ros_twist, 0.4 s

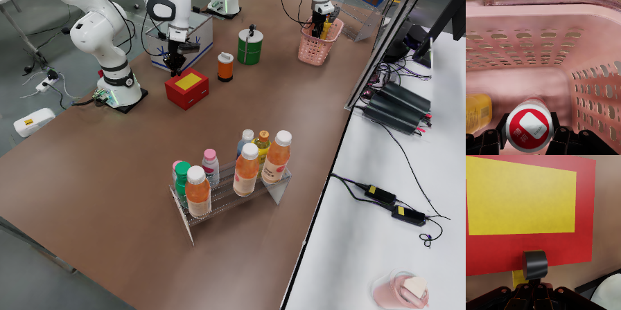R 161 -347 96, -5 -31 -95, -18 -93 32, 0. L 678 314 105, 21 1 -98, -1 -100 -1, 51. Camera 867 -1152 877, -24 54 -81, 88 47 5

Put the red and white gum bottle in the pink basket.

right_twist: {linear: {x: -0.009, y: 0.003, z: -0.004}, angular: {x: 0.00, y: 0.00, z: 0.00}}
right_gripper: {position: 0.000}
left_twist: {linear: {x: -0.001, y: -0.001, z: 0.006}, angular: {x: 0.00, y: 0.00, z: 0.01}}
left_gripper: {position: 0.066}
